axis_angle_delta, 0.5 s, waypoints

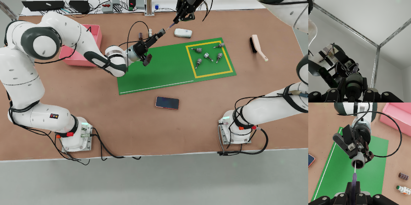R 447 -119 431, -7 51 -86, 91 38 15, 10. L 432 -42 359, 17 -80 57, 82 -20 -53, 30. Camera -174 26 1018, 31 -2 -95, -4 -100 1

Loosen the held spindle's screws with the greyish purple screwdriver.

right position: -0.6 -0.3 0.0; rotation: -0.10 -0.83 0.55 5.1; gripper: 0.0
left position: -0.1 -0.8 -0.1; rotation: -0.09 0.74 -0.67 9.0; gripper: 0.0
